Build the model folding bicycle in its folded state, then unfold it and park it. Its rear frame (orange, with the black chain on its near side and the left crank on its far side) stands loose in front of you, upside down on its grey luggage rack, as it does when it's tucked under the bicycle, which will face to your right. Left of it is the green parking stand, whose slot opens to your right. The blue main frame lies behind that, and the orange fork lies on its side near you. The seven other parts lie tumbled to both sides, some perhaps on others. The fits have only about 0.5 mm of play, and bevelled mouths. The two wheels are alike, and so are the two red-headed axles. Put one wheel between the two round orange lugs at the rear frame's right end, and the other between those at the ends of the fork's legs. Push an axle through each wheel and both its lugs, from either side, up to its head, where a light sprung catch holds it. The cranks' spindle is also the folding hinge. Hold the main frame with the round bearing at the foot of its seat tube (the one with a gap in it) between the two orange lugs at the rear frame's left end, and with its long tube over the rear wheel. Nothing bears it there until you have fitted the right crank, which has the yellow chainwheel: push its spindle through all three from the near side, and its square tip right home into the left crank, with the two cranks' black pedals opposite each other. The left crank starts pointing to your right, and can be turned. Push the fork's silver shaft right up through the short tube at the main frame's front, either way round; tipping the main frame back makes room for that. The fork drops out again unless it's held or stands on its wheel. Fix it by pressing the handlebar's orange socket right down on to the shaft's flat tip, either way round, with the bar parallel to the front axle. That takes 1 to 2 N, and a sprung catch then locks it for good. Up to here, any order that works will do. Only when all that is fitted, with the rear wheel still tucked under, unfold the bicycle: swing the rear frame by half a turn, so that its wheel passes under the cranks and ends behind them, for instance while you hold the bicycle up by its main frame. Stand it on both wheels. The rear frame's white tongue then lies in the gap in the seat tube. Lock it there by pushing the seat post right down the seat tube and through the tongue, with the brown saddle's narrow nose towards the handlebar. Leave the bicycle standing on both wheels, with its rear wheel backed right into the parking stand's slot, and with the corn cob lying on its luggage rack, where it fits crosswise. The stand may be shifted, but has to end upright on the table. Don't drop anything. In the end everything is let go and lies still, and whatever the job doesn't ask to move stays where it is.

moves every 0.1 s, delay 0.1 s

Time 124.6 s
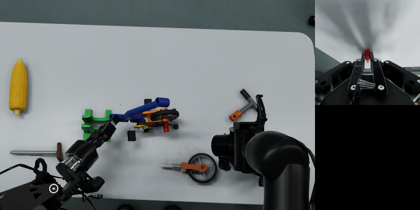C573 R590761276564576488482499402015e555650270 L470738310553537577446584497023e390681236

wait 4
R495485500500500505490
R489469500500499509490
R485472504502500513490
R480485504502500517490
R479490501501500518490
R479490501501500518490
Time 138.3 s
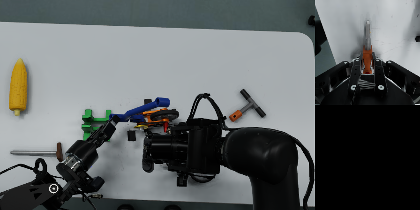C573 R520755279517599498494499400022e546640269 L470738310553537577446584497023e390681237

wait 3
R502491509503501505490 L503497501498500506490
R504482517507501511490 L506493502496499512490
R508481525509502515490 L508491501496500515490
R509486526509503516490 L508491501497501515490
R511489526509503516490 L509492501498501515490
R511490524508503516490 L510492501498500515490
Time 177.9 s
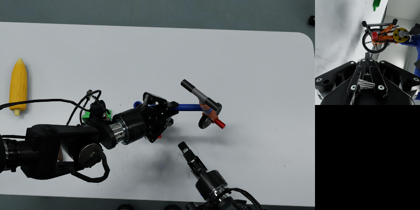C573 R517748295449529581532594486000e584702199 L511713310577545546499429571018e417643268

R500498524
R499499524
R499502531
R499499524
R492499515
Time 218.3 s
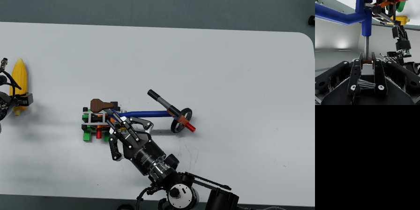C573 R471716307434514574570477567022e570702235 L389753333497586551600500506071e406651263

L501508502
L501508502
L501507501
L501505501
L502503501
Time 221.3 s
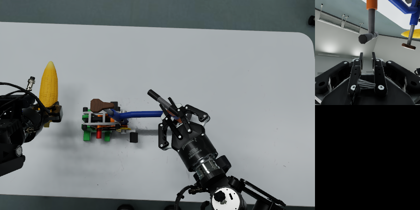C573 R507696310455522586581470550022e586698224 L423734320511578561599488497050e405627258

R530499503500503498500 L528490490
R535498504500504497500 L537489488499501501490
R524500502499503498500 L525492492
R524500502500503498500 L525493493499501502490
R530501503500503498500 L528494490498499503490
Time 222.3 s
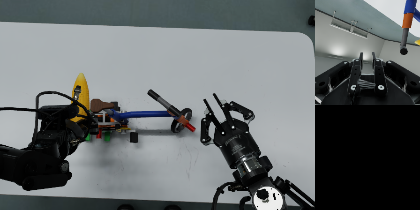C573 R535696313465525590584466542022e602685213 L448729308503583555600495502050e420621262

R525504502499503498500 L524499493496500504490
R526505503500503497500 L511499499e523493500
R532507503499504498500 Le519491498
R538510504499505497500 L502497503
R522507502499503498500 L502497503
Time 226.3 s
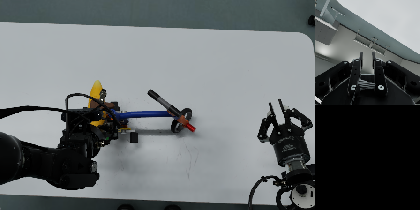C573 R580719317494533594587455521022e607676202 L457733305500586552600499502050e435621264

L502503499
L501502499
hold
hold
L500501499500499499514
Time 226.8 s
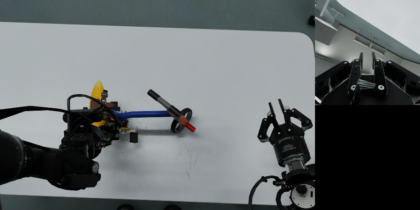C573 R580719317494533594587455521022e607676202 L457733305500586552600499502050e436622264

L500501500500499499513
L500501499500500500510
L500500500
hold
hold
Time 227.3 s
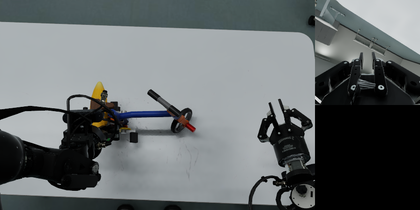C573 R580719317494533594587455521022e607676202 L457733305500585552600498502062e435621264

hold
L500479490
L500459481
L501468491
L500487501
L499498501
hold
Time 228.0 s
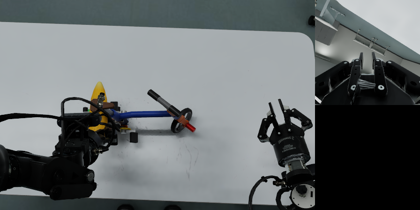C573 R580719317494533594587455521022e607676202 L458723300500586552600498502062e432612258

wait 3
L485488494
L470478488
L465472487
L466471488
L482481494
L497491500
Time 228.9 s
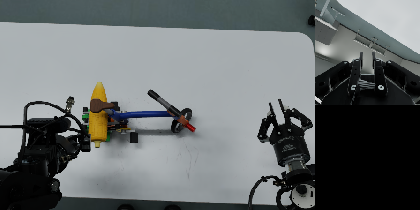C573 R580719317494533594587455521022e607677202 L443714295499586551600499502062e421604248

L502498501
hold
hold
hold
hold
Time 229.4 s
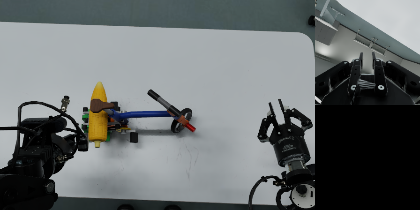C573 R580719317494533594587455521022e607677202 L442712295500586552600499503062e420603247

hold
hold
hold
hold
hold
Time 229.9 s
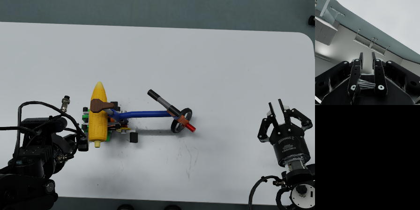C573 R580719317494533594587455521022e607677202 L442712295500585552600498502062e420603247

hold
hold
hold
hold
hold
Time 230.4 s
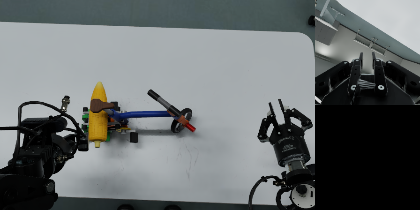C573 R580719317494533594587455521022e607677202 L442712295500585552600498502062e420603247

done
